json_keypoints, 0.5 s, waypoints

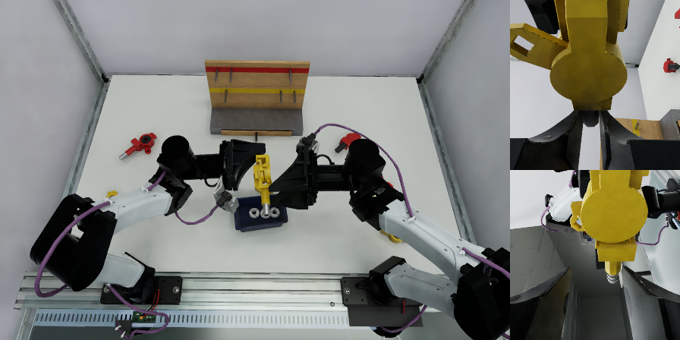R 148 -23 280, 1 100 -5, -9 -5 -99, 54. L 266 6 258, 4 -100 6, -4 -6 -100, 17. Camera -174 16 938, 50 0 -87, 1 -100 0
{"right": {"points": [146.8, -143.2, 286.0, 151.4, -21.6, 316.9, 144.5, -25.1, 243.5]}, "left": {"points": [261.8, 126.2, 251.3, 265.5, 5.4, 239.7, 266.9, 7.5, 276.4]}}

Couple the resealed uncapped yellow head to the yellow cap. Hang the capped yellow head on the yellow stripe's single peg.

{"right": {"points": [143.4, -168.9, 280.5, 144.6, -46.8, 309.6, 136.1, -51.5, 236.7]}, "left": {"points": [263.9, 183.9, 237.7, 291.5, 67.5, 224.3, 293.6, 67.4, 244.2]}}
